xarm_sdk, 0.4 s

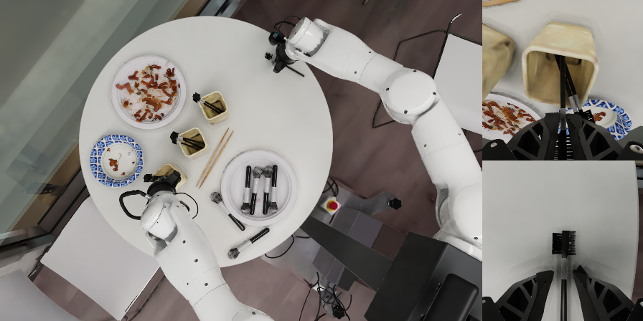R 559 -463 13, 29 0 -96, -2 -100 -1, 17. L 672 97 151, 43 -19 -88, 16 98 -14, 4. Camera 457 -30 1112, 3 -5 -100, -87 -49 0
right.set_servo_cartesian([558.7, -463.4, 13.2, -179.6, -16.8, -1.5])
right.set_gripper_position(204)
left.set_servo_cartesian([672.1, 97.2, 151.0, -171.2, 26.9, 174.6])
left.set_gripper_position(49)

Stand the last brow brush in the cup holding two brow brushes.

right.set_servo_cartesian([558.4, -463.7, 11.4, -180.1, -16.8, -1.3])
right.set_gripper_position(0)
left.set_servo_cartesian([671.1, 97.6, 137.5, -171.1, 26.8, 174.6])
left.set_gripper_position(356)
